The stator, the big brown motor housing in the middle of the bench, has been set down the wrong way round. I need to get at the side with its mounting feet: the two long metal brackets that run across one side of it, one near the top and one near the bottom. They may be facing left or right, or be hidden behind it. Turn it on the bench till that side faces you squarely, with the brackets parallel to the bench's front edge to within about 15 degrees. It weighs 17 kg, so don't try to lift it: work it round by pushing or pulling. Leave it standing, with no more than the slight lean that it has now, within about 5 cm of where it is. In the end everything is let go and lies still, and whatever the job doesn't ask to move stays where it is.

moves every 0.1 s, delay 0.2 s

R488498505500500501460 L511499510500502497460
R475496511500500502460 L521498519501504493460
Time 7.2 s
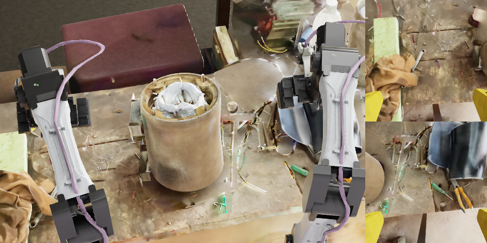C548 R572742481491587549599501516094 L433740465492587548599499517095

R465493516501501504462 L531497528501506490462
R464490518502503504482 L535495532502506488482
R468489518503505504490 L536493530503505488491
R468489518503506504500 L536493530504505488500
R467491520503506504500 L537494531504505487500
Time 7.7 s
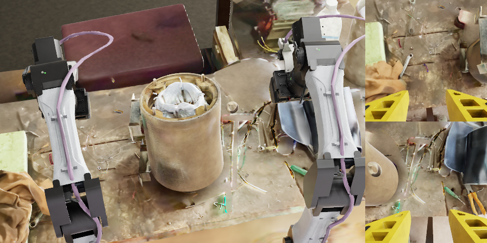C548 R560741485486587547598505521038 L441741473502588547599492510039

R468492520503506504500 L536494531504505487500
R468494520503506504500 L536496532504505487500
R468495520504506504500 L537498532503505487500
R468495520504506504500 L536498532504505487500
R467497521504505505500 L537499533504506486500
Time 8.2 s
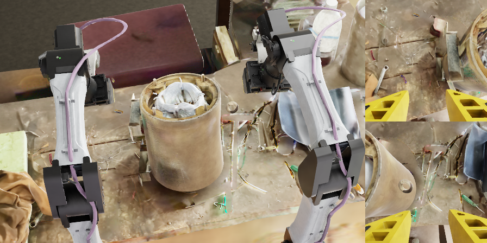C548 R544741491483586547598509519037 L454743484517587547598479503039

R467497522504505505500 L537500532504506486500
R469498521504505504500 L535499531504506487500
R478496517504505503500 L527496523504504490500
R483495515504505503500 L523494520504503491500
R486495514504504503500 L521494517504503492500
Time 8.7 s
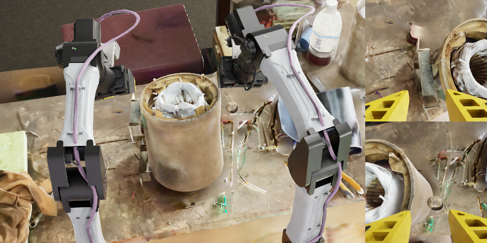C548 R531743496480586548598513518037 L466746494531584545594467497039

R485495513504503503500 L521495517504504492500
R485497512504503502500 L519497516503504493500
R488497511504503501500 L517496514503503494500
R491495511504503501500 L515495512503503495500
R492494511504502501500 L514494510503503495500
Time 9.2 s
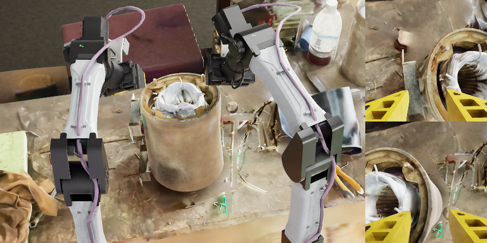C548 R524744500478585549597516516037 L472748501539580546591459493039

R492494510504502501500 L513494510503502495500
R492495509503502501500 L513495510503502495500
R493496509503502501500 L513495509502502496500
R495495508503502501500 L511495507502502496500
R498495506503502501500 L508495505502502497500
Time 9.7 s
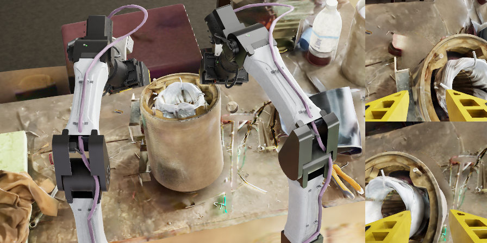C548 R521745501478584549597517515037 L475748503542578546590456492039

R499494506503502500500 L507494504502502497500
R499494506503501500500 L506494503502502498500
R499494505503501500500 L506494502501502498500
R499496504 L505495502
R499498503 L504497501
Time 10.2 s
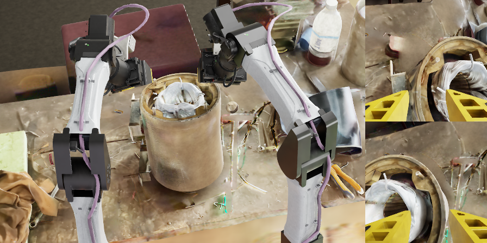C548 R520744502477583550597518514037 L477748504544577546589455491039

R500499502 L502500499
hold
hold
hold
hold
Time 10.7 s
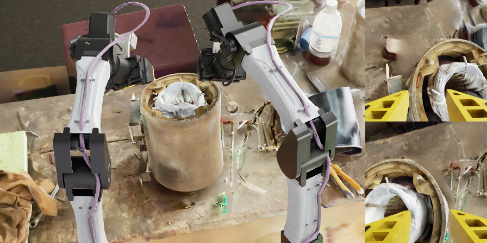C548 R520743503478583552597517514037 L478747505545576547588454489039

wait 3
R501510502500498500500 L503509499500498500500
R501520505500495500500 L505519499
R502528502499495500500 L505527497
R502523499500495501500 L502521497503497501500
R502508497503496503500 L499506500506497501500
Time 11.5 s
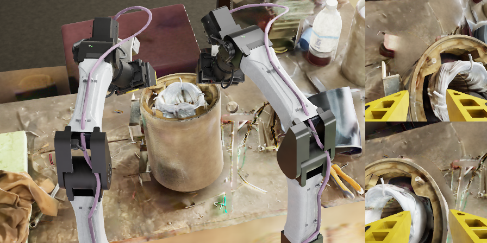C548 R519749504478584550598516515037 L480753504546578543588453491039

R501500497505497504500 L499499500508497501500
R501499496504497504500 L500502499506498501500
R501502496503497503500 L500505498504499501500
R501501496502498502500 L501504497
R500504495 L501507496
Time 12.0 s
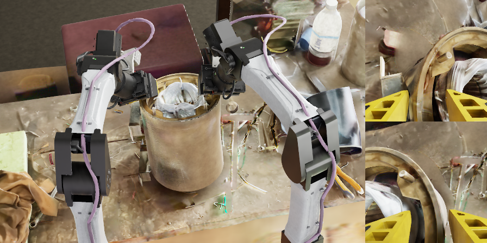C548 R520756504478583551597516517037 L480759504545576546588453492038

R501506494 L502509495
R501509494 L502512493
R501512493498497501500 L503514492
R500511493497497500500 L503514492
R500511492496497500500 L503514492
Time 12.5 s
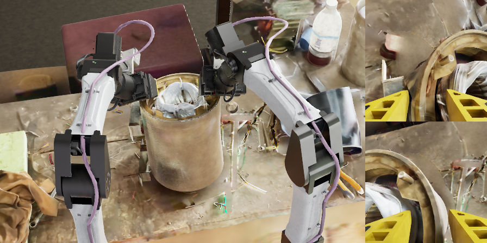C548 R521756505476581554597517517037 L479759505544575549588453491038

R501510492496497500500 L503514491497501501500
R501510492496497500500 L504513491496501501500
R500510492496497499500 L504513490496501501500
R500510491496497499500 L504513490495502501500
R500510491496497499500 L504512491495502501500
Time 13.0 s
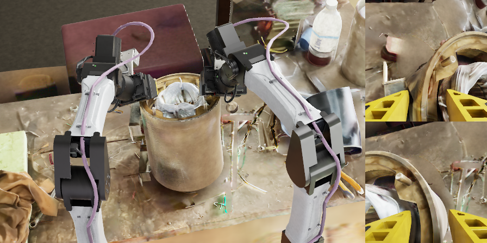C548 R521756505476580554597517517037 L479759505544574551588454491038

R501509492496498499500 L504511492495502501500
R500508493496498499500 L504511491495502501500
R499507493496498499500 L504511492495502501500
R499507493496499499500 L504511492495502501500
R499507494496499499500 L504511492495502501500
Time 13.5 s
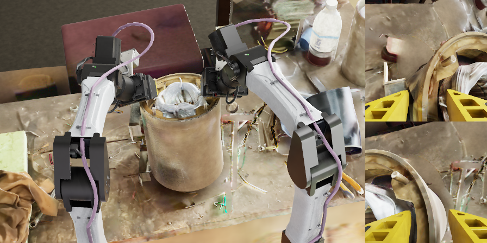C548 R522757505476580555597517518037 L479760505544573552588454491038

R499507494496499499500 L504511492495502501500
R499506495497499500500 L504511492495502501500
R499506495497499500500 L504511492495502501500
R499505495497499500500 L504511492495502501500
R499505496497499500500 L504511492495502501500
R499505496497499500500 L504511492495502501500
R499505496497499500500 L504511492495502501500
R499505496497499499500 L504511492495502500500
R499505496 L504511492495502500500
R499505496 L504511492495502500500
R499505496 L504511492495502500500
R499505496 L504511492495502500500
R499505496 L504511492495502500500
R499505496 L504511492495502500500
R499505496497499499463 L504511492495502500462
R499506496497499499463 L504512492495502500462
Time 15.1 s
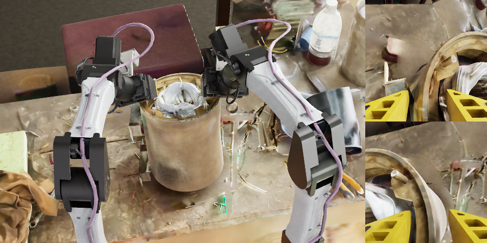C548 R522757505475580554597517518037 L479760505544573553588454491038

R504505498498501497476 L501509494496501501479
R504504498498501497476 L502508494496502501478
R504505498498501497476 L501508494496502500478
R504504498498501498490 L501508494496502500490
R504504498498501498490 L501508494496502500490
R504504498498501497490 L502508494496502500490
R504504498498501498490 L502508494496502500490
R504505498498501498490 L501508494496502500490
R504505498498501497490 L501508494496502500490
R504505498498501497490 L501508494496502500490
R504505498498501498490 L502508494496502500490
R504504498498501498490 L502508494496502500490
R504504498498501498490 L501508494496502500490
R504505498498501497490 L501508494496502500490
R504505498498500497490 L501508494496502500490
R503504498500496495490 L501507495496498497490
R502503497503491493490 L500506495496493493490
R501503497504486489490 L500505495493489490490
R500503497505481486490 L499504494491486487490
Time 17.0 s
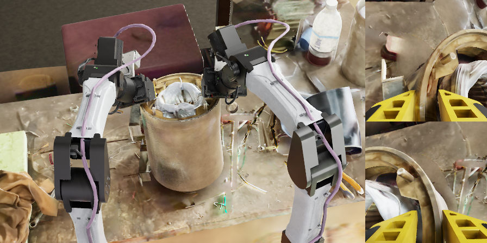C548 R520757504473580553596519519024 L480760505543573552588454492023

R499502498506476482490 L498503493488483485490
R497502498507472480490 L497502492485479482490
R497502499508468478490 L497502491483476480490
R497503500507466478490 L497502489482472478490
R497504500505469481490 L496502487482470478490
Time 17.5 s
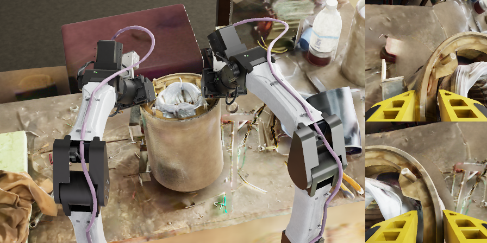C548 R520756505473580554595514526024 L480760505544571555588452493023

R498505501504473484490 L496502485482469479490
R497506501503474487490 L496503484482470480490
R497506502503474488490 L495503483481470480490
R496506503503474489490 L495503482481470481490
R496506503503475490490 L495503481482471481490
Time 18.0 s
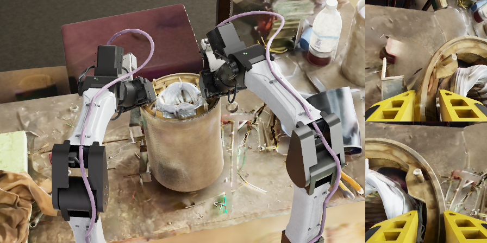C548 R519756505472580553591505541024 L479760504541569560586449499024

R496507504502475491490 L495503481483472481490
R496507504502476491490 L496503481484472481490
R495507504502476492490 L496503481484472481490
R495507505502476493490 L496503480484473481490
R495507505503476493490 L496503480485474481490
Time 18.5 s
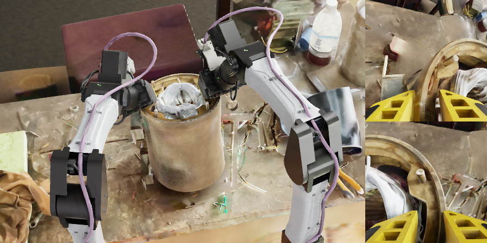C548 R519756506469580550586502550024 L479760502535569564585448510025

R494507505503476493490 L496503480485474481490
R493507505503475494490 L496503479485474481490
R493507506503475494490 L497503479486474481490
R493507506503475494490 L497503479486474481490
R492507506503475494490 L497503479487475481490
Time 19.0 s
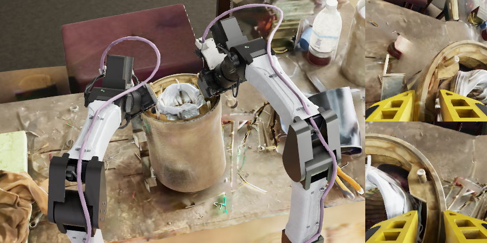C548 R518756507465581547582502558024 L479760500529568567583447519025

R492507507504475494490 L497503479487475481490
R492507507504476495490 L498503480488476481490
R492507507504476495490 L498503479488476480490
R492507507504475495490 L498503479488476480490
R491507507505476496490 L498503479489476480490
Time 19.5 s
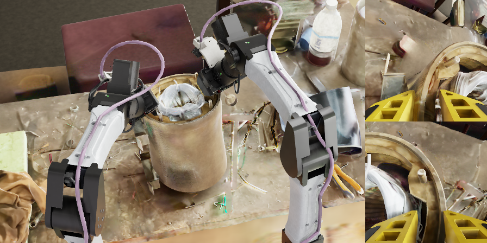C548 R517755508461582543576501565024 L479760498521569570580447528026

R491508507505476496490 L499503479489476480490
R491507508505475496490 L499503479490476480490
R490508508505475496490 L499503478490476480490
R490508508505475496490 L500503479490477480490
R490508508506475497490 L500503479490477480490
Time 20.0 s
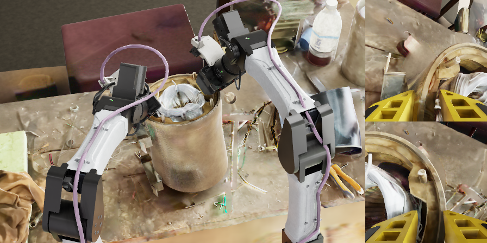C548 R516755509458582539569502572024 L478760496514568572577447535026

R489508508506475497490 L500503478491477480490
R489508508506475497490 L501503478491478479490
R489508509507474497490 L501503478492478479490
R488508509507474497490 L502503478492478479490
R488508509507474497490 L502503478492478479490
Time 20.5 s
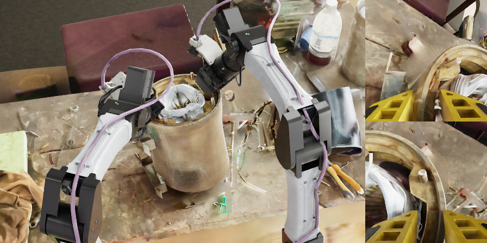C548 R515755510455582534563502578024 L479759494507568573573446543026

R488509509507474497490 L502503478493478479490
R488509508507474498490 L503503478493479479490
R488509508507475498490 L503503479494479479490
R487509508507475498490 L504503479494479479490
R487509509508474498490 L504503479494479479490
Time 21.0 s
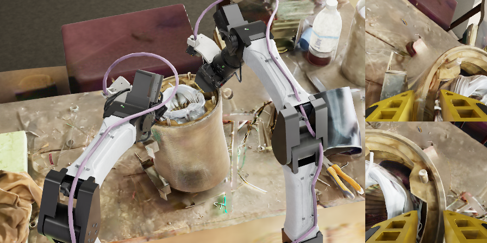C548 R514755511452583529555503583024 L479759491499568574567446550026

R487509509508475499490 L505503480494480479490
R488509508508476499490 L505503481494482479490
R488509510504484501490 L504503484494488484490
R489509511500491503490 L503503487493494490490
R489509511500492503490 L503503487493495490490
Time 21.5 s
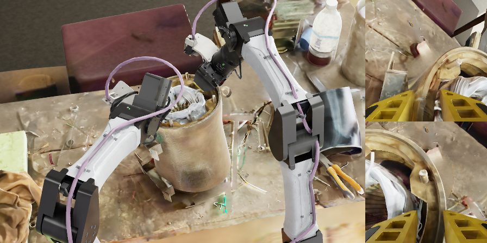C548 R513755511450583524548504588024 L479759489493567574562446556026

R489509510501492503490 L503503488493495490490
R489510510502492503490 L504503488493495490490
R489510510503492502490 L504503487493495489490
R489510510503492502490 L503503488493495489490
R489509510503492502490 L503503488493495489490
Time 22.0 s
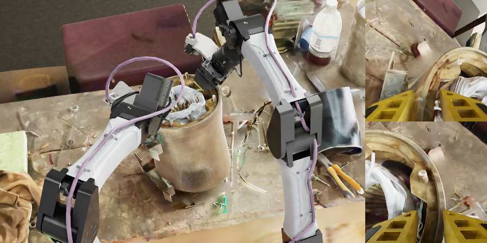C548 R513755511449583522547507588023 L479759489492567573562446557026

R489510511503492502490 L504503488493495489490
R489510511503492502490 L504503488493495489490
R489510511503492502490 L503503488493495489490
R489509511503492502490 L503503488494495489490
R489510511503492502490 L503503487494495489490
R489510510503492502490 L504503488494495489490
R489510510503492502490 L504503488494495489490
R489510510504492502490 L503503488494495489490
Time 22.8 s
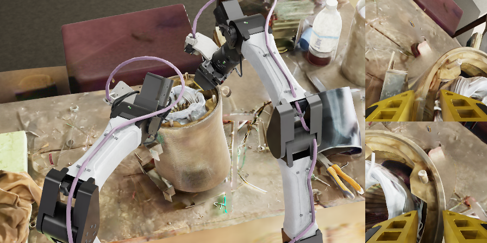C548 R513755511448583521547507588023 L479759489492568573562446557026

R489509510508492499490 L504503486495497484490
R489507509513492495490 L505503485496499478490
R487506508513488496490 L505503483496495478490
R487505507512483495490 L506503481496490479490
R485504506511478497490 L507504479494484482490
R484503504511474498490 L508504477495479482490
R482503505512473499490 L508504477495479481490
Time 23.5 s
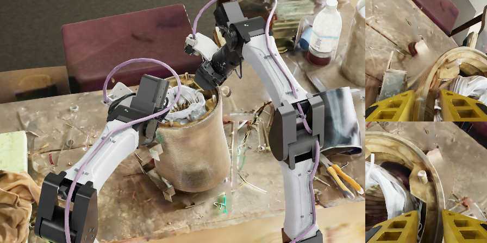C548 R513755511449582524548504588022 L479759489494566575560443555026

R482503505512474500490 L508504478495481480490
R483503506512475501490 L509504480494484480490
R483503506512475502490 L510504481494484480490
R483503506512476503490 L510504481494485480490
R483503506512476503490 L510504482495486480490
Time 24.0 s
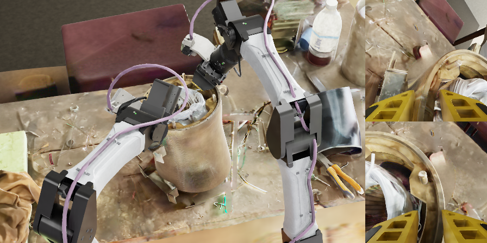C548 R511755511446582521540502592022 L479759486484565575553442562026

R485503508507484505490 L510504485493493486490
R486503509501490506490 L510504488491498492490
R486503509501491506490 L510504489492500492490
R487504508502491505490 L510504489493500491490
R487504507504491504490 L510504489494500490490
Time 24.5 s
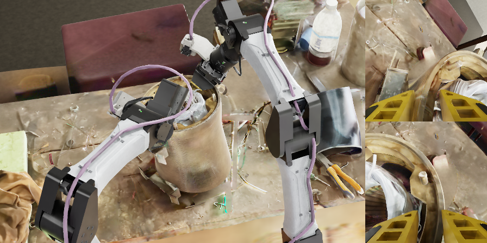C548 R510755512443580518536504593022 L479759485479566573549443566026

R487504508505491504490 L510504489494500490490
R487504508505491504490 L510504489494500490490
R487504508505491504490 L510504489494500490490
R487505507505491504490 L510504489494500490490
R487504507505492503490 L510504489494500490490
R488504507505492503490 L510504489494500490490
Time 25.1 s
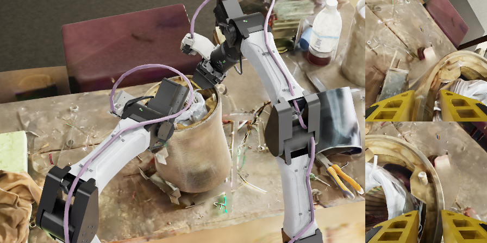C548 R510755512442580517535506593021 L479759485479566572549443566026

R488504507505492503490 L510504489494500490490
R487504507505492503490 L510504489494500490490
R488504507505492503490 L510504489494500490490
R488504507505492503490 L510504489494500490490
R494502504502496501517 L505501495497500495514
R500499500500500500517 L500499500500500500513
R498489501504500501515 L498487500500500500512
R498476503508503502500 L496473506
R497465503511506504500 L493460509503503499500
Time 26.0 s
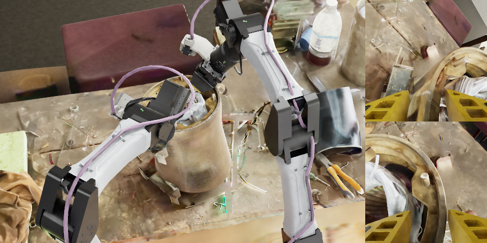C548 R509755512441579515532507594036 L479760483478568570550446567038

R497454503513509505500 L490449512505505498500
R502452501511516505500 L485452518508510499500
R507451500509523505500 L482460522510515500500
R515456501508528505500 L484469523511521500500
R519457499507531505500 L489469525514524500500
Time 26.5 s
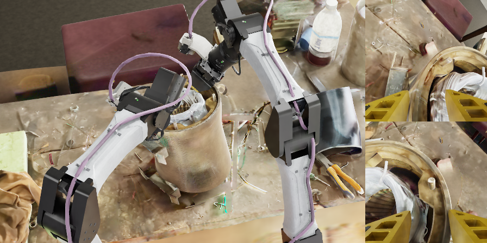C548 R508753510441579517536506593037 L479754484484572568558451565038

R522458502509534504500 L493468527516526500500
R524460511512537503500 L496467530517527500500
R524463514513538503500 L497465531518528500500
R523463514514538503500 L498464532518528500500
R523461514516539503500 L499465532518528500500
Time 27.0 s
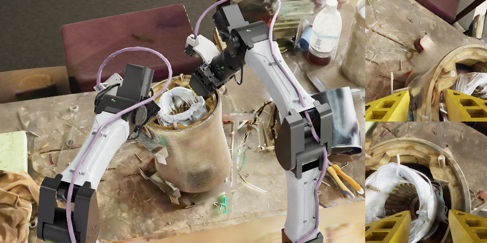C548 R511750502446581525558514580038 L475756488504573569575453546038

R523460513517539503500 L500468533518528501500
R523461512517540504500 L501466534518528501500
R523461512518540504500 L501461535520528501500
R523461511518541505500 L500456537522527501500
R523461510518541505500 L499458536522527502500
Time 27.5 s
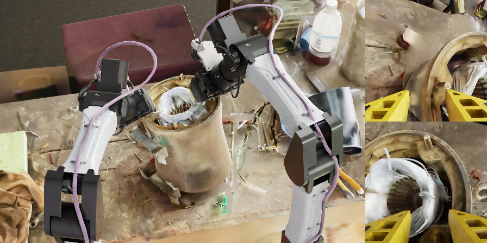C548 R514750496459582540580511559038 L476758493529572563586451516038

R522461509518541506500 L501459533522527502500
R521461508519541506500 L502461530521527503500
R519461504518541507500 L502464527520527503500
R517461500518540508500 L501466525520526503500
R515462497517539509500 L501468524520526503500
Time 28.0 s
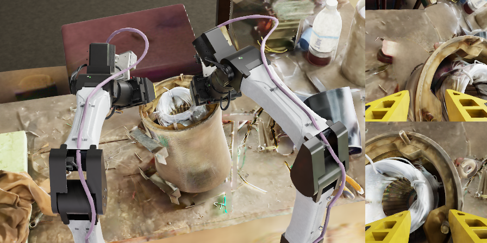C548 R516749493477581553594505533038 L479756501548567556586451485038

R513462497518538510500 L501469522521525504500
R512462498518538511500 L501469521522525504500
R513463502518539510500 L501470519522524504500
R514463507519539509500 L500471518521523504500
R514465508520536508500 L499473516520520503500
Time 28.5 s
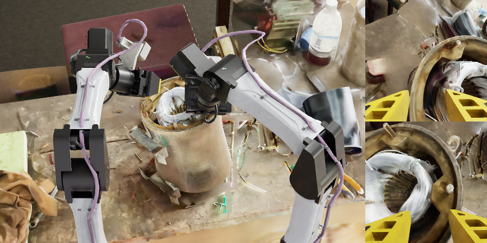C548 R515748484497580560600504500038 L484754507565563542575457449038

R515465509520532507500 L498475513518517503500
R515465510520530507500 L498477511516515502500
R513464511521529507500 L497477512515514502500
R511465511521528506500 L498478512514514502500
R511467511520524506500 L498479511513512502500
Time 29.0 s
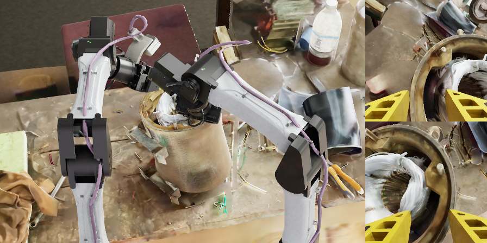C548 R513748480514579560596503474038 L487752509572562531560467427038

R513467513520519506500 L496481508511508500500
R515467515519515505500 L494482506510503499500
R514466517519512505500 L492482506509501498500
R512467517519510505500 L492481509510499498500
R512468517518509504500 L492481509509499498500
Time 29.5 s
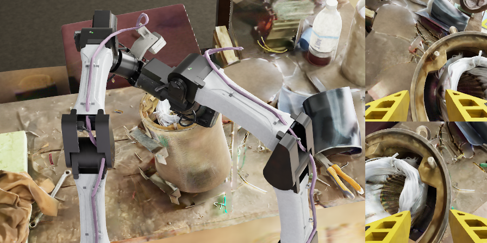C548 R513748479522577559591504460038 L489751510574563524551471419038

R511471516517508503500 L491481510509498498500
R509475513515506502500 L492481510509498498500
R508481510511504501500 L493483509508499498500
R507486508508503500500 L494486506506499499500
R505490506506502500500 L497491503504499500500
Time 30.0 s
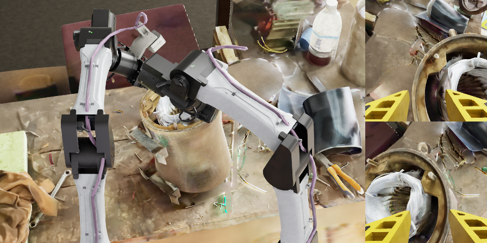C548 R514743481524572565588512455038 L488749511575561526550474418038

R503494504504501500500 L500497500
R500498502
L500500498
R499503500 L500501497
R499503500 L500501497
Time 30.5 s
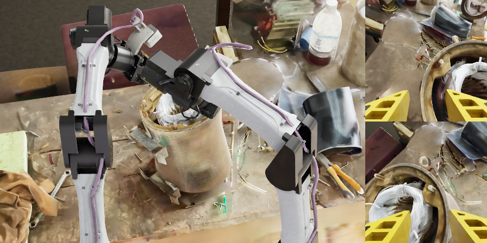C548 R516739483525567570587516453038 L487746513575559530551478417038

R499503499 L500501498
R500503499
R500503499
R500503499
R500503499
R500503499
hold
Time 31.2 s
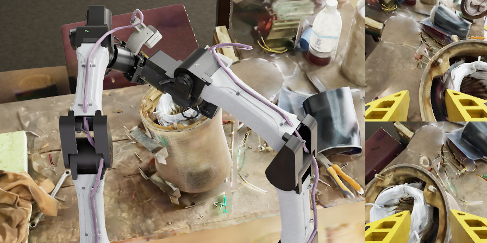C548 R515739483525567570587516453038 L487747512575559530551477417038

hold
hold
hold
R501507498499502500500 L506507501499505500500
R503514496499505500500 L512515502498510501500
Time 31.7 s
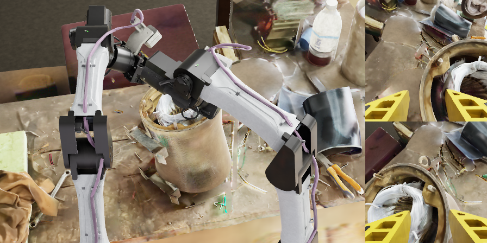C548 R516740483525567569587515453038 L487747512575560530551478417038

R504521495500507501500 L514524503497511501500
R504522495501507502500 L517537503493511500500
R502512497502505503500 L513537499491508499500
R501508499503503504500 L510533499490506499500
R500508500503502504500 L508530499489504498500
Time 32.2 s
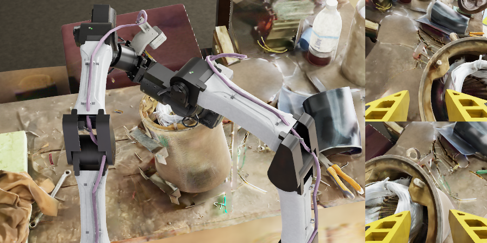C548 R518747481531569566585510449038 L489749513575561525546479414038

R501507500503501503500 L508527500490504498500
R499507500502501502500 L509527500491503498500
R498506500502501502500 L509523500493503498500
R499506500 L509521499493503498500
R500504500 L507519500494503498500
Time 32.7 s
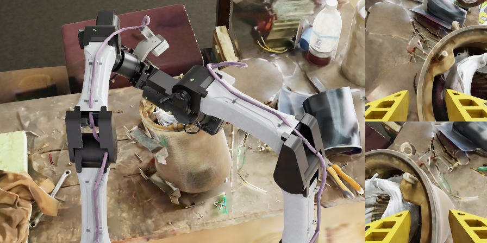C548 R518752481531569566584513448038 L490756512575563518545471415038

R500503500502501502500 L507521500494503498500
R500503500502500502500 L507524501495502498500
R500504500 L507527501495502498500
R500505500 L508525501496502498500
R500503500 L509517498497503498500
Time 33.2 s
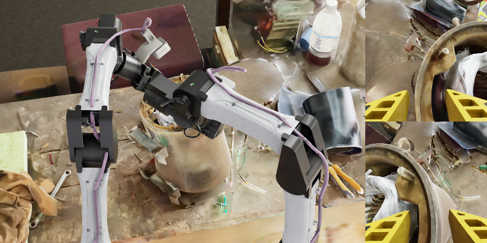C548 R519754481530568566584514448038 L491758512575564517544470416038

R500502500 L509515495496503499500
R500502500 L509515495495503499500
R500502500 L509515494494503500500
R500502500 L509515494494503500500
R501502499 L509515494494503500500
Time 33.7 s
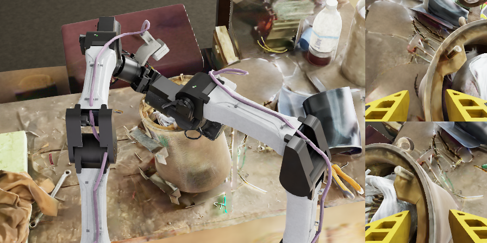C548 R519755481529568567584516448038 L491760514576562518544471415038

R500502499 L508515494494503500500
R500502500 L508515494494503500500
L508514494494503500500
L508514494495503500500
L508514494495503500500
L508514494495503500500
L508514494495503500500
L508514494494503500500
L508514494494503500500
L508514494494503500500
L508514494494503500500
R500502500500500499462 L508515494494503500463
R500503500500500499462 L508515494494503500463
R503503497498500497473 L504515499497502501481
R503502497498499497473 L503515500497502501481
R503502497497498496473 L503515500497502501481
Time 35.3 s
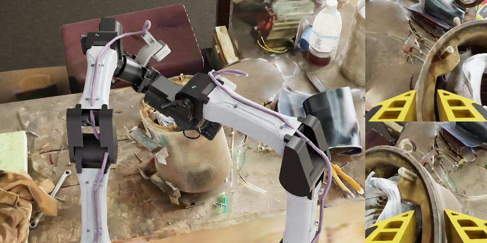C548 R518755482528567569582520447028 L492760512577561516543468416021

R503503498497498496490 L503515500497502501490
R503502498497498496490 L503515500497502501490
R503503497497498496490 L503515500497502501490
R503503497497498496490 L503515500497502501490
R503502497497498496490 L503515500497502501490
R503503497497498496490 L503514500497502501490
R503502497497498496490 L503515500497502501490
R503503497497497496490 L503515500497502501490
R503503497497497496490 L503514500497502501490
R503503497497497496490 L503515500497502501490
R503503497497497496490 L503515500497502501490
R503503497497497496490 L503515500497502501490
R501502497496495494490 L502512500493498499490
R499502498495493491490 L500510500490494497490
R498502498493490487490 L498508499484491496490
R498502499491486483490 L496506498480489494490
R497502500489482480490 L494504497477487493490
